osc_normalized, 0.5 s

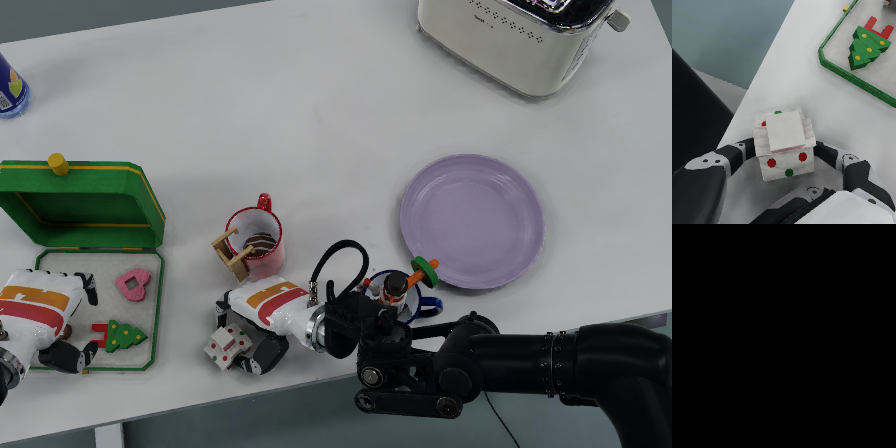R 368 108 27, -24 62 -75, 92 40 3, 30, tips -8 105 204, -9 159 209, -16 119 145, -37 124 145, -55 128 144. L 409 265 96, -4 -20 -98, 98 -19 0, 48, tips -16 110 186, -12 185 187, 1 134 131, 21 141 129, 39 150 128. Camera 148 9 948, 37 -7 -93, -18 -98 0

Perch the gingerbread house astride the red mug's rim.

[0.016, -0.009, 0.370, 0.000, 0.000, 0.000, 1.00, 0.000, 0.000, 0.000, 0.000, 0.000, 0.000, 0.000, 0.000, 0.000, 0.000, 0.000, 0.000, 0.000, 0.000, 0.000, 0.000, 0.000, 0.000, 0.000, 0.000, 0.000, 0.04, 0.000, 0.000, 0.000, 0.000, 0.000, 0.000, 0.000, 0.000, 0.000, 0.000, 0.000, 0.000, 0.000, 0.000, 0.000]
